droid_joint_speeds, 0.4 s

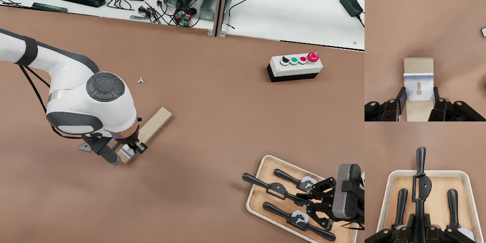R joints 45 1 -15 -159 103 155 -144, 332 -296 65, 14 56 -82, 97 -26 -1, 20. L joints 17 37 -53 -129 54 139 134, 420 219 26, 3 5 -100, 50 87 6, 44. Camera 158 5 771, 45 8 -89, 17 -98 0

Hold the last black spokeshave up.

[0.27, 0.36, 0.26, 0.50, 0.32, 0.23, 0.24, 1.00, 0.10, -0.07, -0.13, -0.02, -0.09, -0.05, 0.05, 0.95]
